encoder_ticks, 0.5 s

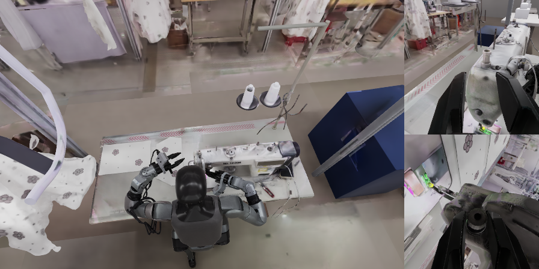R joints 0 -40 -14 -41 -42 -48 42, 201 -67 125, 48 76 -43, -1 50 87, 18. L joints -29 58 25 -42 -86 53 -20, 242 62 262, 45 -89 -4, -89 -45 0, 29. Camera -191 -16 1169, 52 -3 -85, -7 -100 -1
2044,1594,1892,1584,1567,1497,2522,18,1715,2712,2330,1575,1067,2649,1819,29

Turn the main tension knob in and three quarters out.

2045,1595,1884,1589,1565,1480,2516,35,1715,2712,2330,1575,1067,2649,1819,30
